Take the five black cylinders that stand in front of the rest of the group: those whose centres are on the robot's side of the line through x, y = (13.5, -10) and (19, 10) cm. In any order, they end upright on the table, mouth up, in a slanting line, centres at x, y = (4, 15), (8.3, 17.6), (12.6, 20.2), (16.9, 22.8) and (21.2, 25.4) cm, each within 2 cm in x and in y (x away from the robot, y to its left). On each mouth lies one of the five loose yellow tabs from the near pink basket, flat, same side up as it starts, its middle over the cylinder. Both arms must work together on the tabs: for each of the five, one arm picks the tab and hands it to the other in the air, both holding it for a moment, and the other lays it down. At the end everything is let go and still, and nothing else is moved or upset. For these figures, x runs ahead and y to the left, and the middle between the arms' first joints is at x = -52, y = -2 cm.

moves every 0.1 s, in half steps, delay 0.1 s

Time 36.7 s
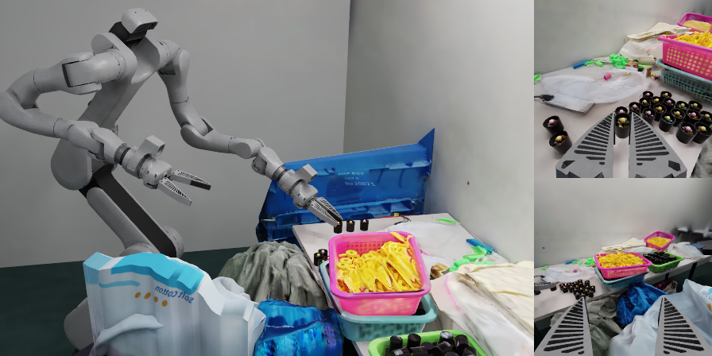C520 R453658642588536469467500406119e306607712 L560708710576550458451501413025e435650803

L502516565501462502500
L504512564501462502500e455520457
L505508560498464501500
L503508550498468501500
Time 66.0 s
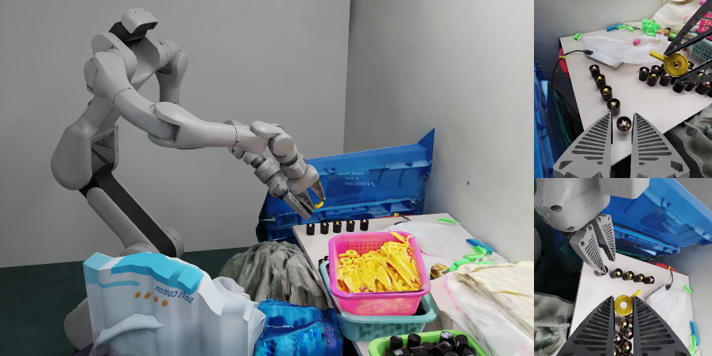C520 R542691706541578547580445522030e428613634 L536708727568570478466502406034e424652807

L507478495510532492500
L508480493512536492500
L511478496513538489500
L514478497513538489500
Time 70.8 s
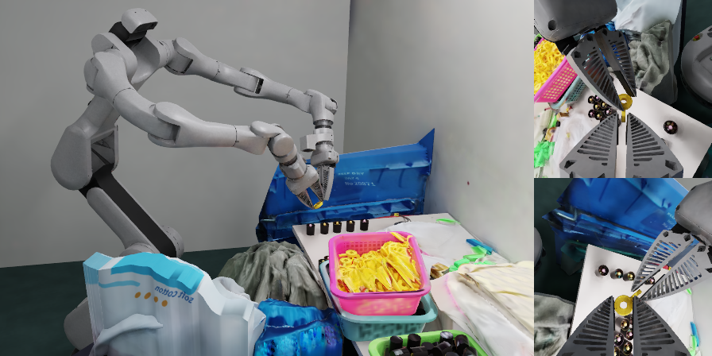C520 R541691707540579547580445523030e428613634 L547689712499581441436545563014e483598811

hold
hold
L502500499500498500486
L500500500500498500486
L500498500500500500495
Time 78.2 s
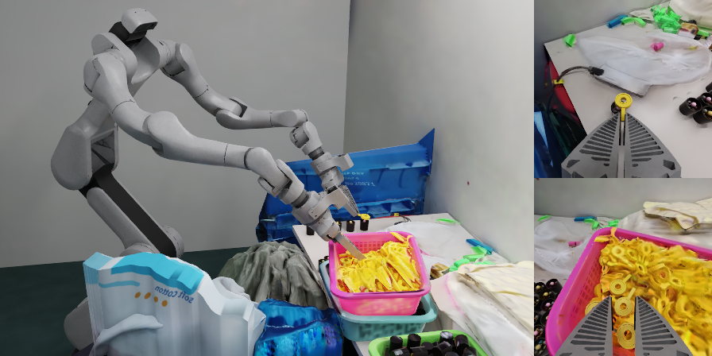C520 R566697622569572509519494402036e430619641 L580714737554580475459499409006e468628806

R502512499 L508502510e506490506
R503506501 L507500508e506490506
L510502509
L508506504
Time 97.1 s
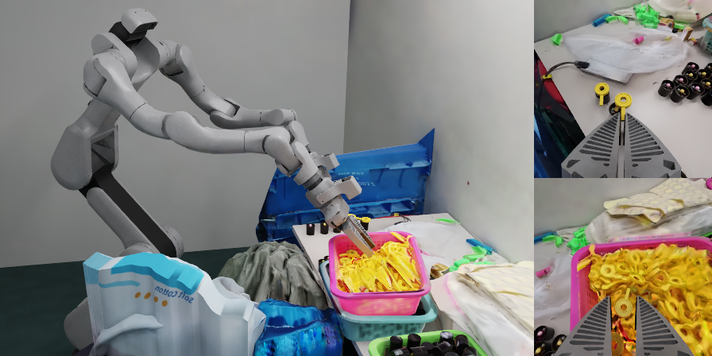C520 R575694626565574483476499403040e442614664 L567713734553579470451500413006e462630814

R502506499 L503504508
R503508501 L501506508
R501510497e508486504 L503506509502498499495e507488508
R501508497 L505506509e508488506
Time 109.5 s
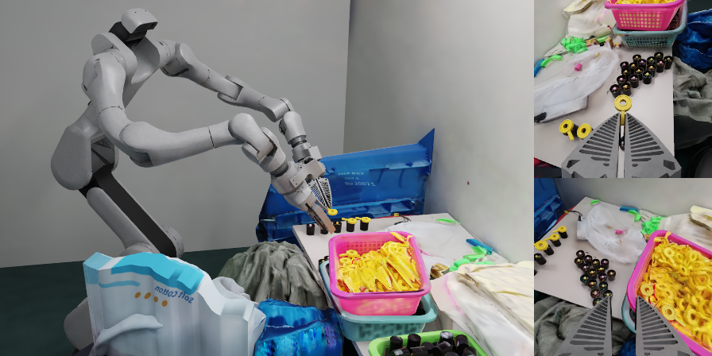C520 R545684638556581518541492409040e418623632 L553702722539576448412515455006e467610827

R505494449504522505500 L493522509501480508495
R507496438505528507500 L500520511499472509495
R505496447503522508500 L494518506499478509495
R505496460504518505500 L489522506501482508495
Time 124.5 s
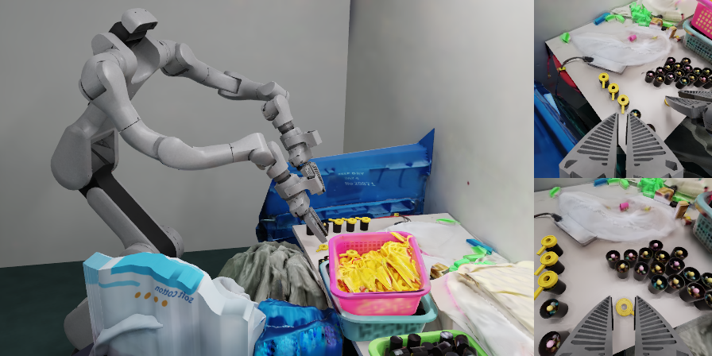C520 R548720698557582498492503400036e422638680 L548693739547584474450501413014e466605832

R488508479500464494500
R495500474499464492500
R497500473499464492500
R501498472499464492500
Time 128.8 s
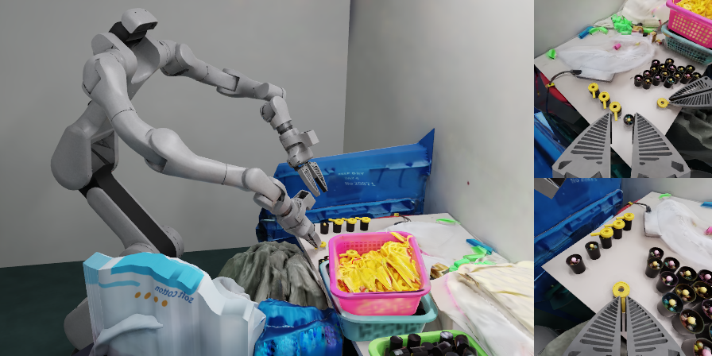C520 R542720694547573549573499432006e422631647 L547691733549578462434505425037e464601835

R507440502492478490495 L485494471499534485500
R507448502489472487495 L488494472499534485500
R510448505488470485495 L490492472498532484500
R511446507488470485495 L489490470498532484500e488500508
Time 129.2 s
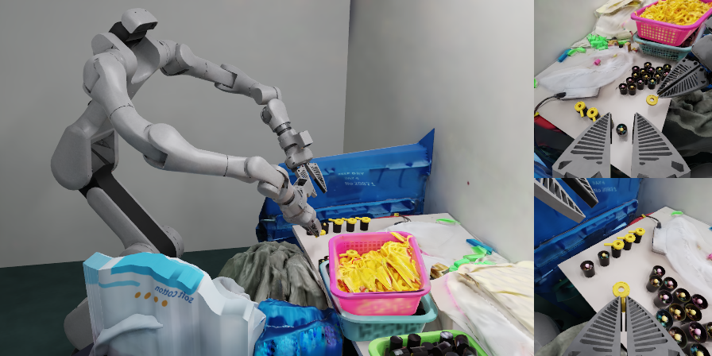C520 R542711695543574553584489447006e423627643 L545690727547572449418513444037e463598837

R509446507488468485495 L487492469498534484500e489504506
R509448507488468485495 L482498468497534486500
R511448507488470483495 L487498471499532485500
R510446509488470483495 L494492472498532484500
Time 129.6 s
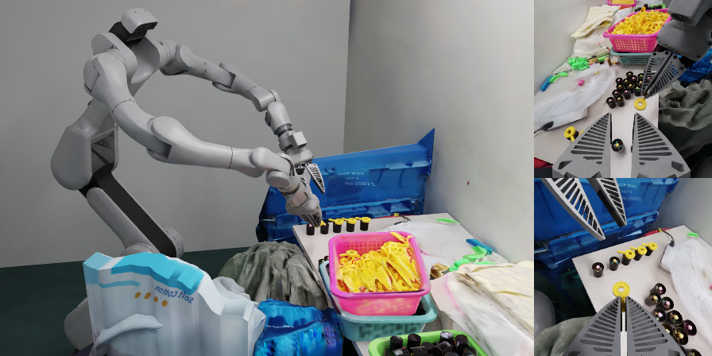C520 R542703697538574555592477469006e426622641 L542689720540567437409522465037e462598838

R508450510489470487495 L496488472496530484500
R508454506492474488495e520484508 L498488475497526486500
R509462507494480489495e513488506 L497490480498520488500e499518496
R505470509495484491495 L498490482499516490500e496520495
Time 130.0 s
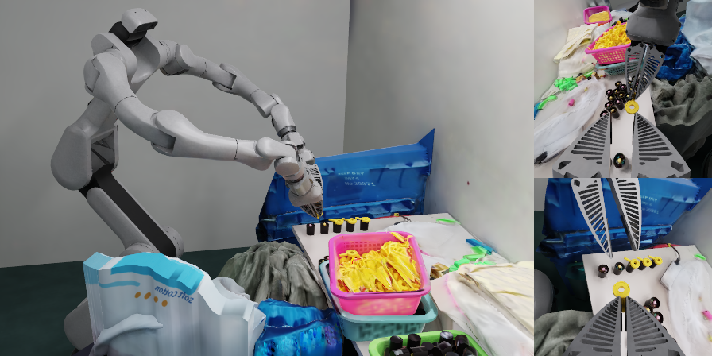C520 R542696698533575557594468488006e430619641 L542685716534561429407532483037e462599837

R504476505495486493495 L488504485498514494500
R508476504495490493495 L492504488499512496500
R505480502496490495495 L496500489501512496500
R503480503496492495495 L500496489500510494500
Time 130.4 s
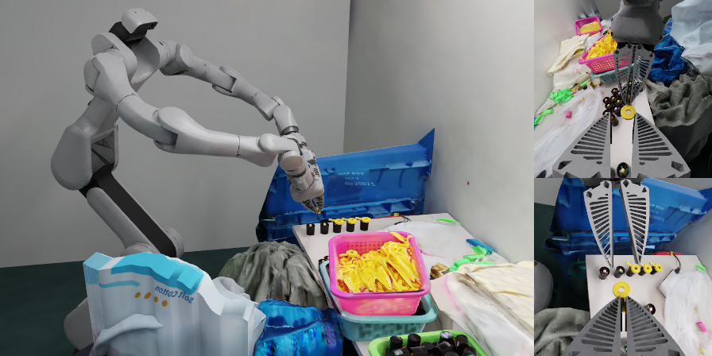C520 R541693699531576557594465497006e431617641 L540686713529560426407535491037e462601837

R505482502496492495495 L500494489498508494500
R505482502496492495495 L498498488499510496500
R507484502499492496495 L499498490501508496500
R504488501 L502496495
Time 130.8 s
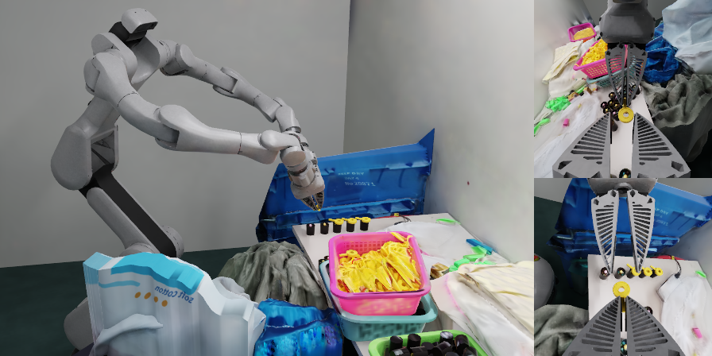C520 R541691700529577557593463503006e432616642 L540685711527559424407538497037e463602836

R504490501
R504492501
R504492501
R504492501
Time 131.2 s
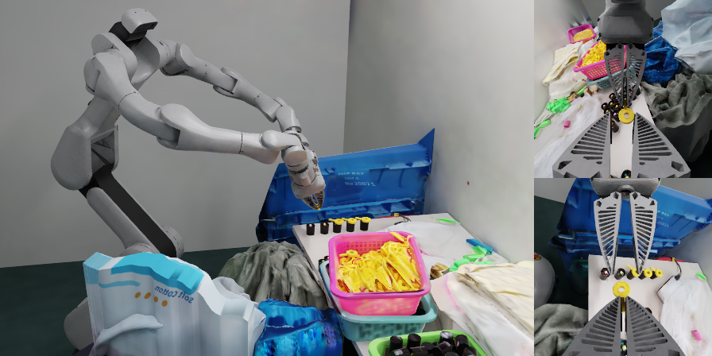C520 R542690700529577557593462503006e433615642 L540685711527559424408538497037e463602835

R503494501
R503496501
hold
hold
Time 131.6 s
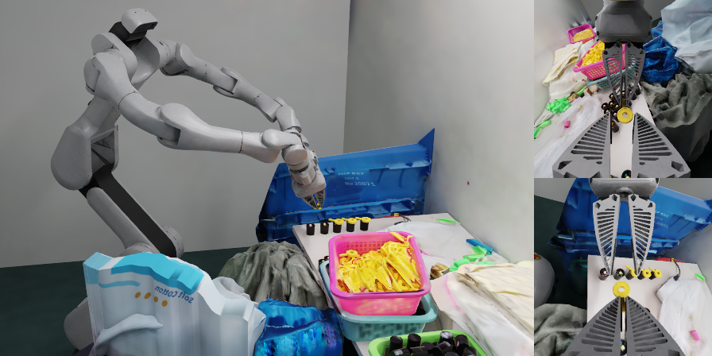C520 R542690700529577557592462503006e433615643 L540685711527559424408538497037e463603835

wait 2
L500506494496494501500
L500512487492488503500
L496518484492488503500
L499522485497490503500
L500518487497492503500
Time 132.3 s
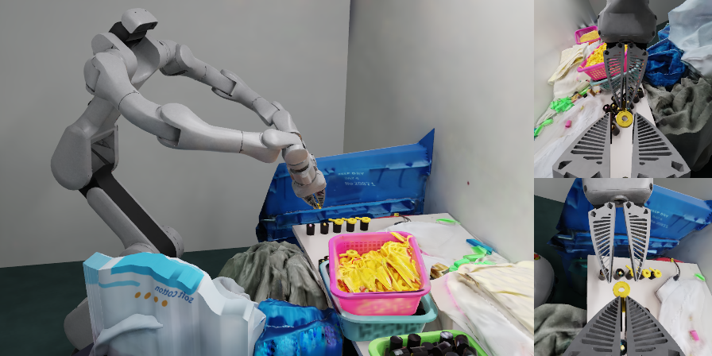C520 R542690700529577557592462503005e433615643 L540687708532555423408538489037e462605835

L500514489499494503500
L502516493
L504514494
L509510495
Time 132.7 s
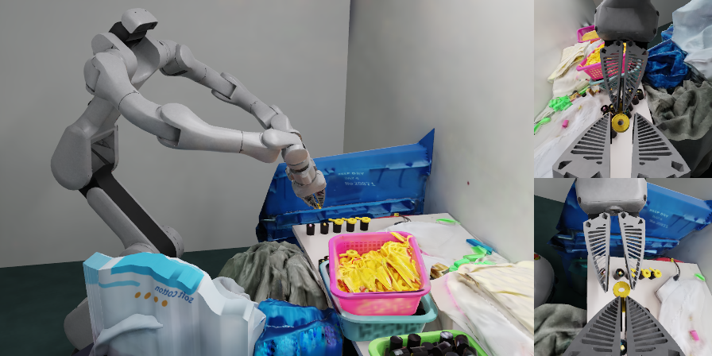C520 R542690700529577557592462503005e433615643 L540689705532555423408537487037e463608833

L509510495
L508508499
L506506504
L506504504
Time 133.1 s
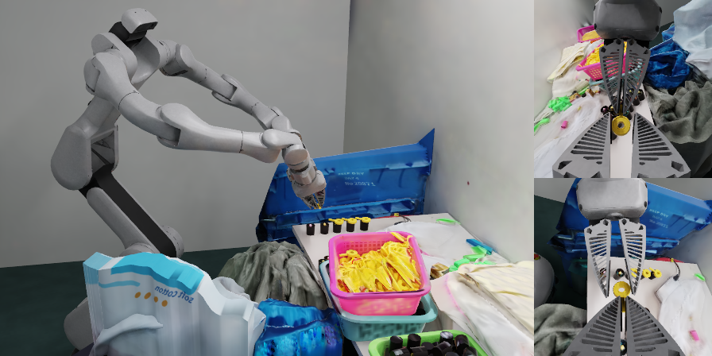C520 R542690700529577557592462503005e433615643 L541690704533555423408537487037e463609832

L504504505
L504506505
L504506505
L502504506
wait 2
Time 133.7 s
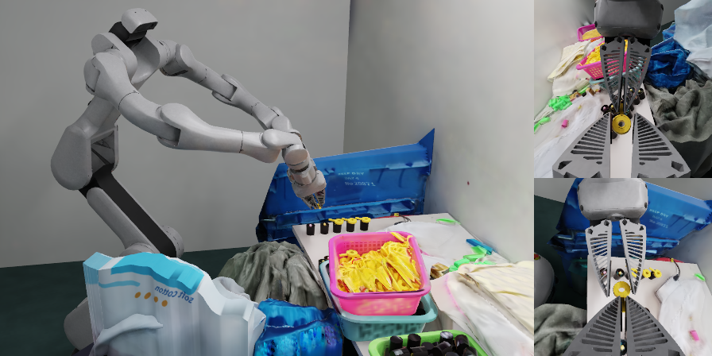C520 R542690700529577557592462503005e433615643 L541690704533555423408537487037e463609832

L500500500500500500485
L500500500500500500485
L500500500500500500493
L500500500500500500494
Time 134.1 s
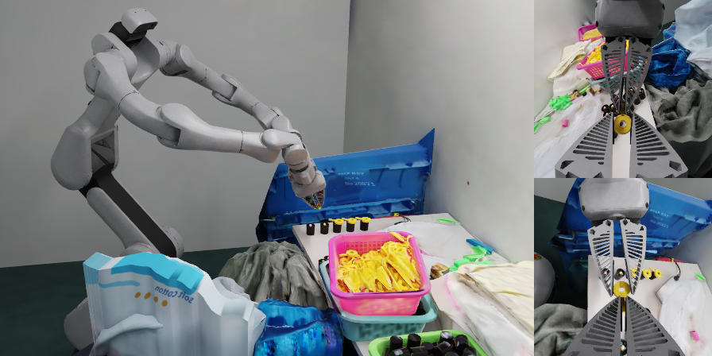C520 R542690700529577557592462504005e433615642 L541690704533555423408537487029e463609832

L500500500500500500494
L500500500500500500494
L500500500500500500504
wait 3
R500500500499502498514
R500500500499502498510
R498502501500500500507
R495506498
R496502501
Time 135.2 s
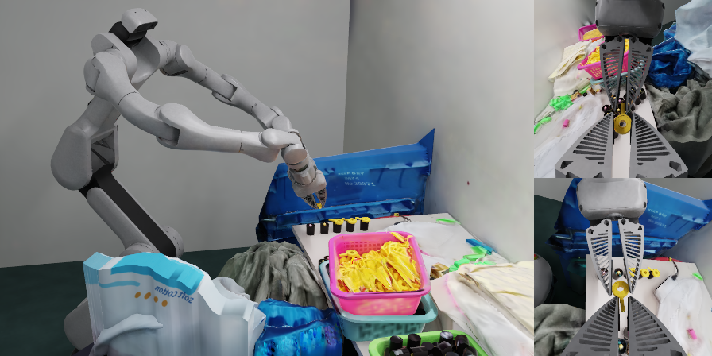C520 R543689699530576557592461503014e433615642 L541690704533555423408537487029e463609832

R496502501
R492486484
R487470469501504502500
R494468453503516503500 L499506504499492503500
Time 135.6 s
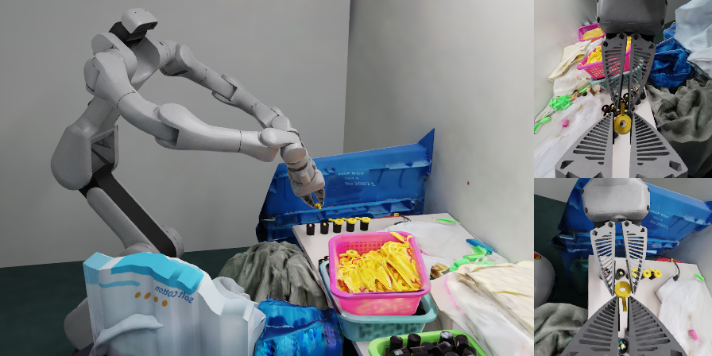C520 R540687697530577557592462503014e431615639 L541690704533555423408537487029e463609832

R501474444506524504500 L500510511498484505500
R507488438506532506500 L500516517497474510500
R509500435507536508500 L500522523497468514500
R508502433510538509500 L494528525497466516500
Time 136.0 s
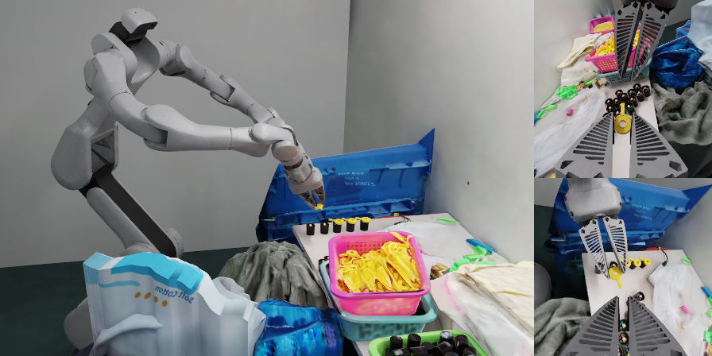C520 R542683686539575553592466482014e425614631 L542693708542556429410531470029e461611833

R508502433510540509500 L494528525499464515500
R506504434508540510500 L493528522497464514500
R507504436508538510500 L492528520497464514500
R507504436510538509500 L491530522497462516500
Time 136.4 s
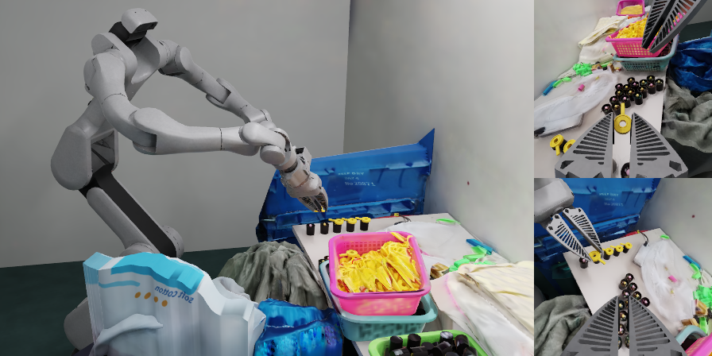C520 R544683673548575546585473455014e419615627 L543698714555560441419521446029e457617833

R507504436510538509500e482516496 L492526520497464516500e471556483
R504506435508538510500e485516501 L492526520495464515500e468560477
R502512440508538510500 L487532517495464517500
R502510440510538509500 L489530517495464517500
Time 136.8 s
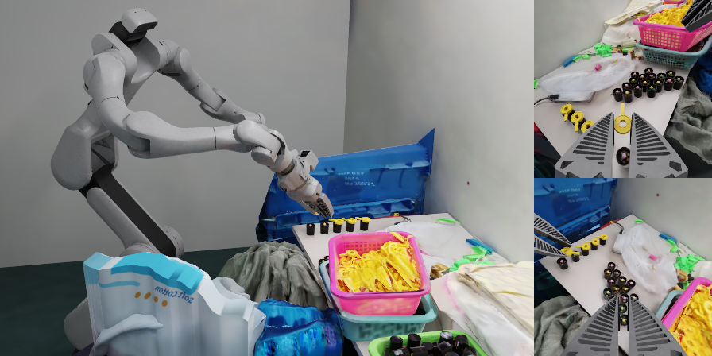C520 R547683660555575536570481432014e417617627 L542703719562565456434512426029e451627829

R504506439510538509500 L494524519495462515500
R504506439508538510500 L492528520497462516500
R504506441508538510500 L492530520497464516500
R504506446510536509500 L495524517495468515500
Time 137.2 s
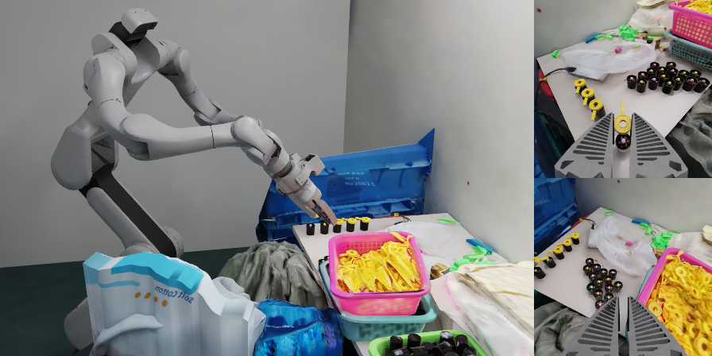C520 R549682646560576524549489414014e417618628 L542708724565570472456505410029e447637821

R502508453510532509500 L496520512496472512500e467546450
R501508466506522506500 L496514508496480508500e469542454
R502506476504518505500 L490514501498488507500
R501504478504516505500 L494512506499490504500
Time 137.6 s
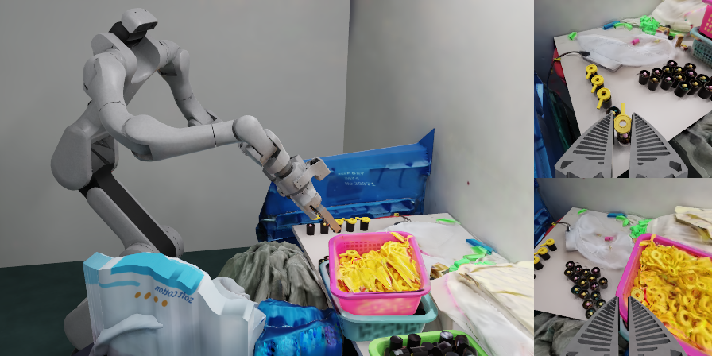C520 R550683637561578516533495406014e419619630 L542711726564574480470501405029e442644813

R500502483504514505500 L499506504499492503500
R501502485503512503500 L501504504499494503500e480518475
R500502489503510503500 L502502506e476520475
R500504494503506503500 L492506496
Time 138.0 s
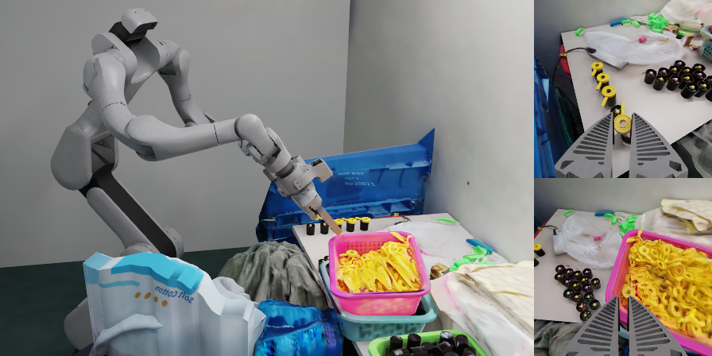C520 R551683634560579513524497403014e421619632 L542711727564574483474500404029e440646810

R500502494503504501500 L494504496
R501496491503506501500
R503496490503508501500 Le482514481
R502498493503508501500 Le479516476
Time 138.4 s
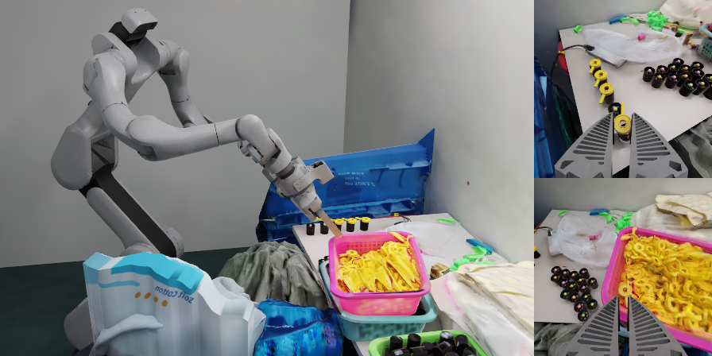C520 R551683631560580511520498402014e422619633 L543711728565574483474501403029e438648808

R501498497 L491502493
hold
L501500504
L501500504
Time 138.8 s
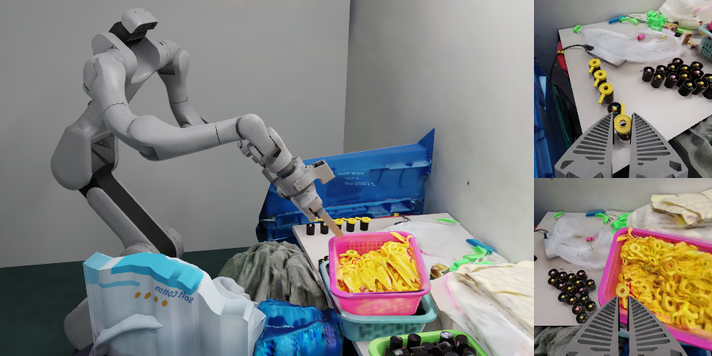C520 R551683631560579510518499402014e423619633 L541712727564575482473500404029e436649807

L501500504
hold
hold
hold
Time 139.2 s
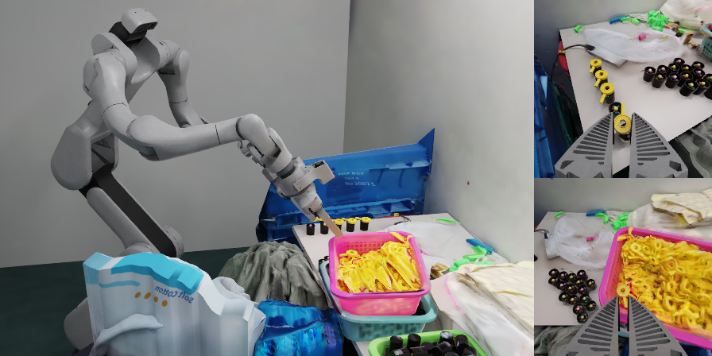C520 R551683631560580511518499402014e423619633 L542712727564575482474500404029e435649806

hold
R504502501500500500486 L505500502
R507506502500500500486 L510502503
R511506502 L513502502
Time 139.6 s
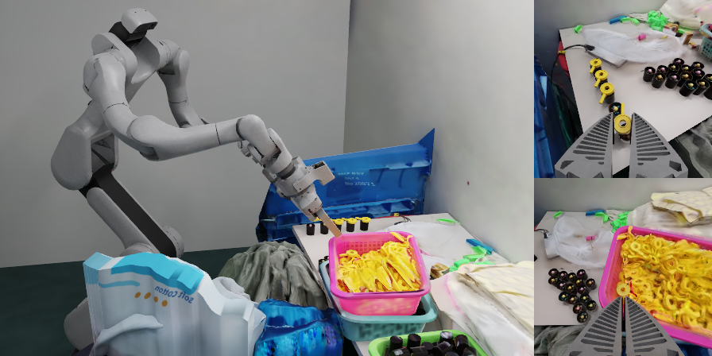C520 R551684631559580511518500402000e423619634 L542712727564575482473500404029e435649806

R513504502 L516500503e501504485
R515500499 L516498503e500504483
R512498498 L505502496
R513498500 L508502499
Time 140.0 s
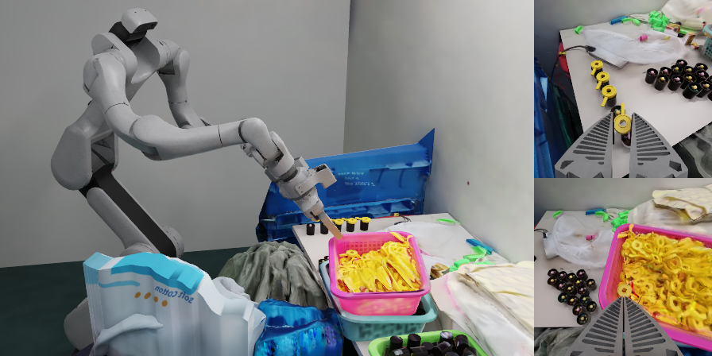C520 R552686632559580511518501402000e425619635 L544712727564575482473500404029e436650804

R515500499 L511502502
R515500499 L514500503
R515500499e508488497 L516498503
R515500499e508488499 L518498504
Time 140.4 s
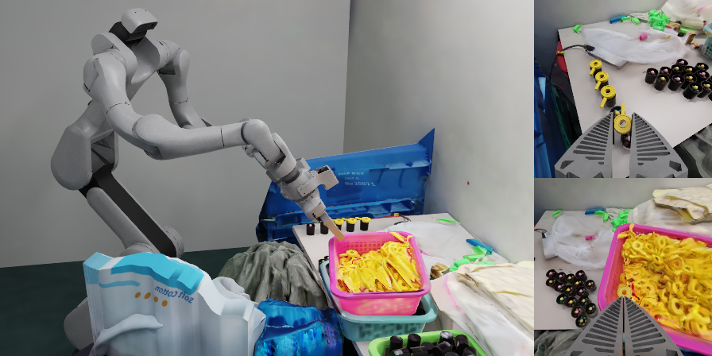C520 R554689633559580511518501402000e426619636 L545713727563575482473500404029e437649804

R514492493 L515498505
R514496497 L515500505502500499500
R515500499 L516500503
R515500499 L516500503
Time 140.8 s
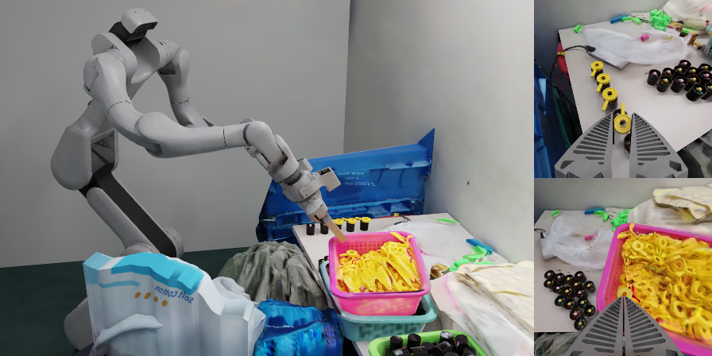C520 R556689633559580511518501402000e427618637 L548713728563575483473500404029e438649804

R515500499 L513502502
R515500499 L514502503
R513498500 L513500502
R515498499 L511500500
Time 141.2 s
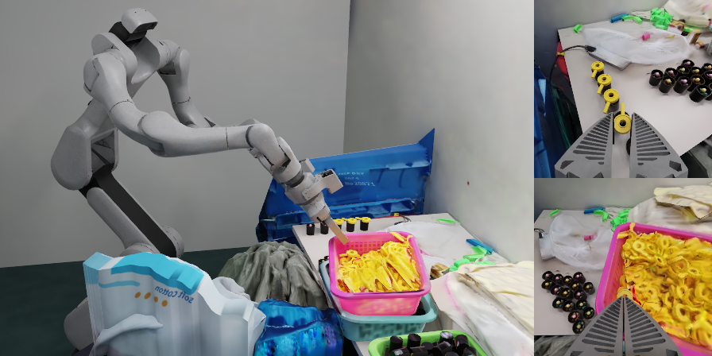C520 R557690633559580511518501402000e429617638 L549714729563576483473501404029e440648804

R515500499 L510504499
R515500499 L509506501
R515500499 L509506501
R515502499 L509506501
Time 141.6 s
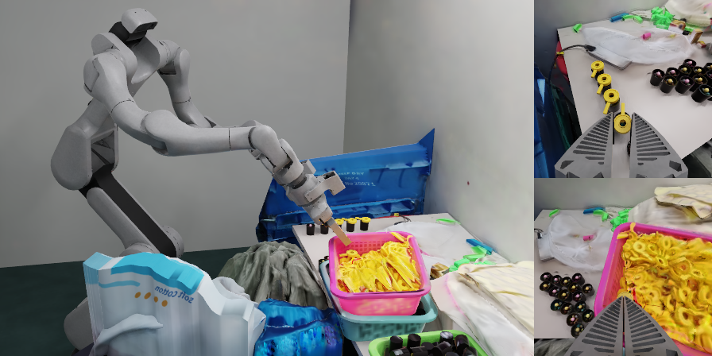C520 R559692633559580511518501402000e430617640 L550716729563576483473501404029e440648804

R513498500 L506502500
R512498498 L506500500
R512502498 L504500501
R512504498 L504500501
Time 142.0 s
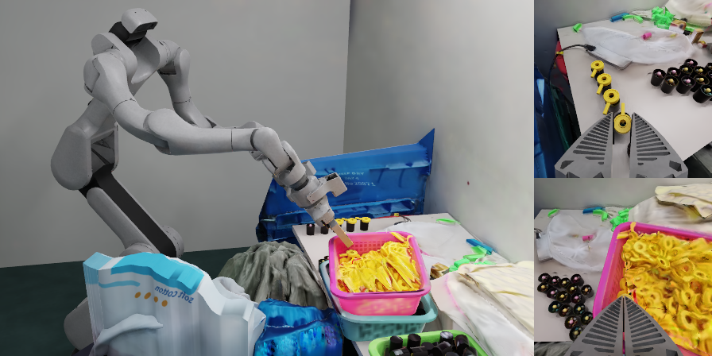C520 R560694634559580511518501402000e432616641 L550716728563575483473501404029e441648804

R512502498
R512502498
R510500499
R508500499
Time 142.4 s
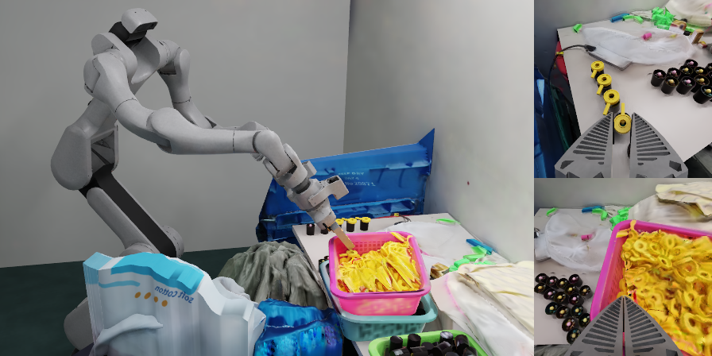C520 R561695634559580511518501402000e433616643 L551716728564575483473501404029e441648804

R508504497
R506506498
R506504498
R505506496
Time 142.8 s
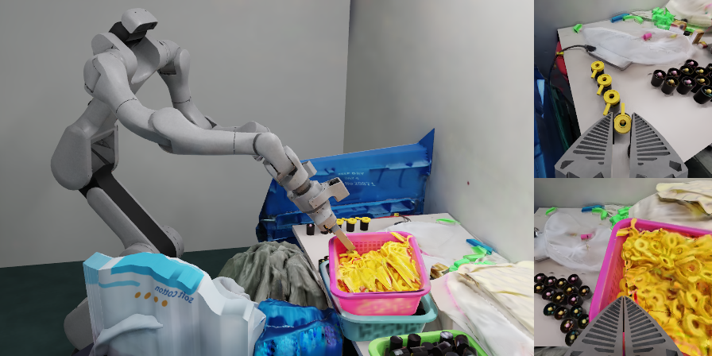C520 R562697634559580511518501402000e433616644 L551716728564575483473501404029e441648804

R503504497
R500500500500500500500
hold
hold
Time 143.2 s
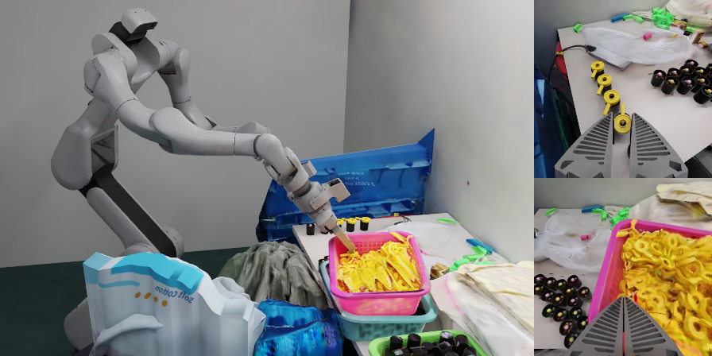C520 R563697634560579511518501402000e434616645 L551716728564575483473501404029e441648804

hold
R503500497
R507500495
R508498493
R507496491
R507496489
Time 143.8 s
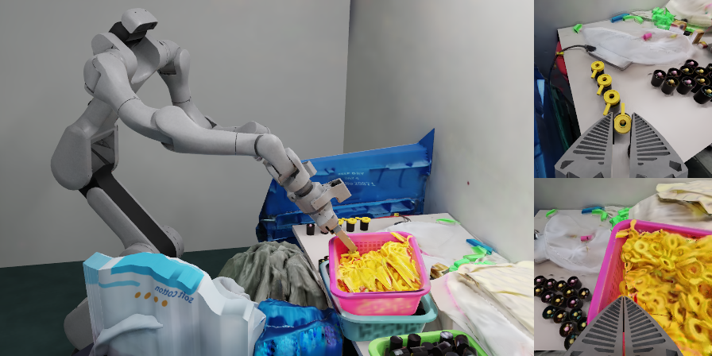C520 R564697634560579512517502402000e435615646 L551716728564575483473501404029e441648804

R507496489
R509496488
R509496488
R509494488
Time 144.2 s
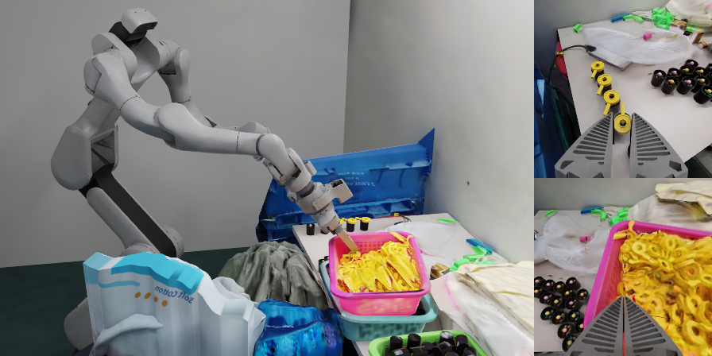C520 R565697633560579512517502402000e437613647 L551716728564575483473501404029e441648804

R509494490
R511496490
R511496490
R508494493
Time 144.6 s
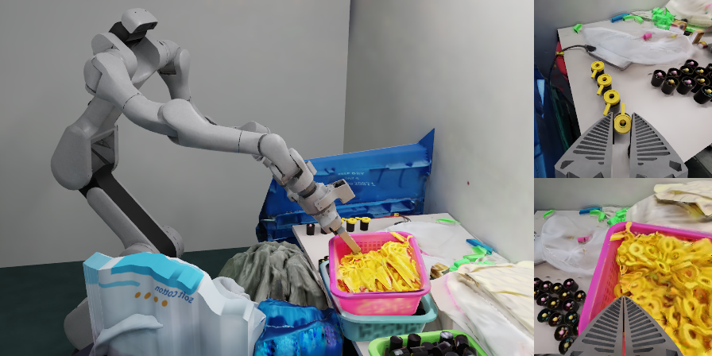C520 R566697632560579512517502402000e439611650 L551716728564575483473501404029e441648804

R504494494
R502496495
R502496495
R500500500500500500500
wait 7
R500500500500500500517 L500500500500500500514
